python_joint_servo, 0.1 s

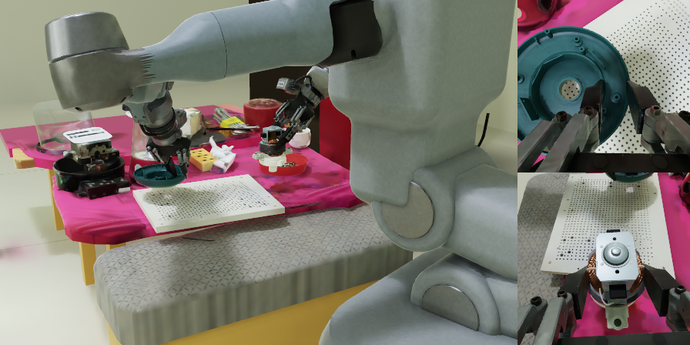R joints 46 24 -99 120 71 -18 -20, 392 -67 117, 20 68 -71, 95 -30 -1, 51. L joints -12 -24 59 -109 -62 43 20, 476 138 73, 29 -49 -82, -85 -52 0, 22. Camera -518 908 488, 66 -68 -31, -72 -70 -1
right.servo_j([0.795, 0.422, -1.735, 2.099, 1.232, -0.316, -0.341])
right.gripper.move(0.051)
left.servo_j([-0.204, -0.417, 1.022, -1.905, -1.090, 0.757, 0.347])
left.gripper.move(0.022)

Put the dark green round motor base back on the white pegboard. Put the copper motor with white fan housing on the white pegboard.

right.servo_j([0.742, 0.580, -1.672, 2.032, 1.327, -0.315, -0.255])
right.gripper.move(0.010)
left.servo_j([-0.185, -0.452, 1.061, -1.924, -1.109, 0.738, 0.268])
left.gripper.move(0.000)
